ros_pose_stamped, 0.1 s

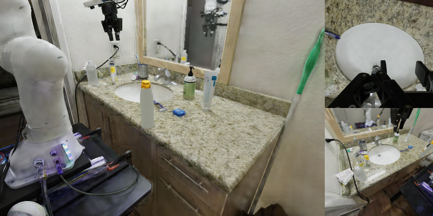R 428 270 313, 2 -10 -100, -13 99 -10, 49. Camera -85 -583 379, 65 62 -44, 70 -72 2
pose: {position: {x: 0.4278, y: 0.2697, z: 0.3130}, orientation: {x: -0.068, y: 0.996, z: -0.049, w: 0.007}}
gripper: {position: 0.0492}

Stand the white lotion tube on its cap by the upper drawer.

pose: {position: {x: 0.4678, y: 0.3518, z: 0.2812}, orientation: {x: -0.166, y: 0.985, z: -0.021, w: 0.035}}
gripper: {position: 0.0496}
